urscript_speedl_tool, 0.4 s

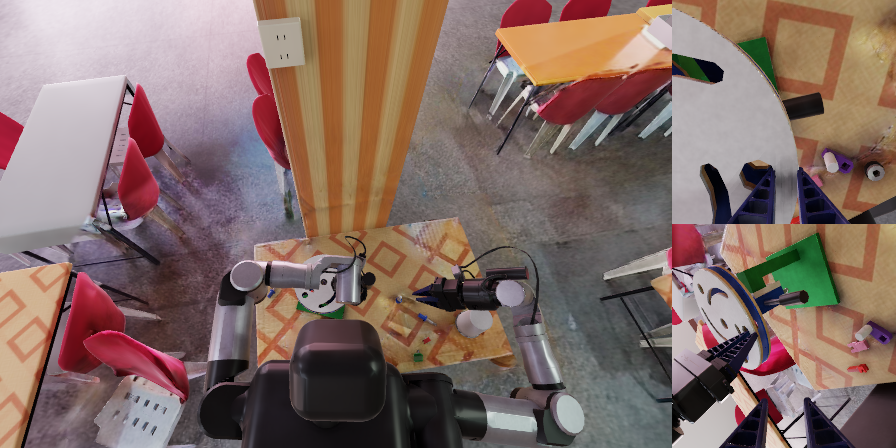R 242 968 263, -72 65 22, 50 72 -48, 24. L 27 1061 302, 5 98 19, 91 3 -41, 16. Camera 1314, -2 88 48, 100 2 0

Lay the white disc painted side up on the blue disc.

speedl(in_tool([0.000, 0.000, 0.000, 0.00, 0.00, 0.00]), a=5) # right
rq_move(196) # right
speedl(in_tool([-0.003, 0.001, 0.018, 0.00, 0.00, 0.00]), a=5) # left
rq_move(255) # left
